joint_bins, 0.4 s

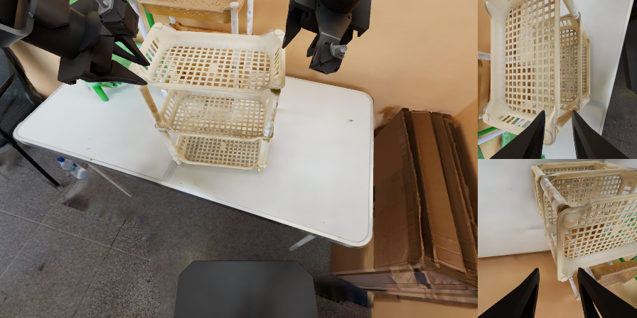R joints -106 29 95 -107 3 72 0, 551 -70 381, 34 22 -91, 11 96 27, 42. L joints 73 -60 -66 112 60 -47 -53, 509 185 364, 36 -47 -81, -89 9 -45, 29. Torso joints 40. Base. Camera 219 26 586, 50 0 -87, 0 -100 0

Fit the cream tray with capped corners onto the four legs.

120 130 130 125 124 126 128 108 133 122 129 130 132 126 127 77 128 128 128 128
